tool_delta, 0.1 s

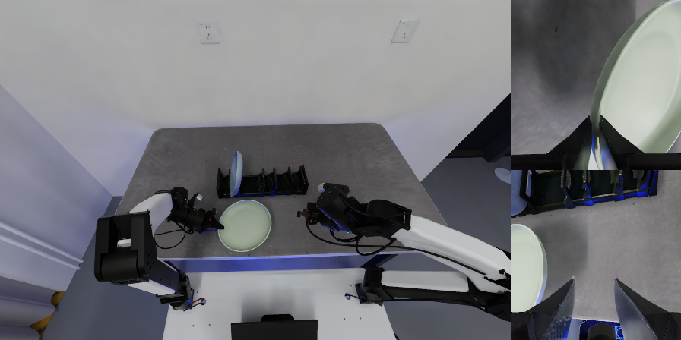R 160 580 306, -32 77 55, 94 35 5, 29. L -139 715 321, 75 66 0, 66 -75 3, 5. Camera 799, -1 77 64, 100 2 0

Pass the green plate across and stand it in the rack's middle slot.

R500500500500500500501 L501560540482502497495
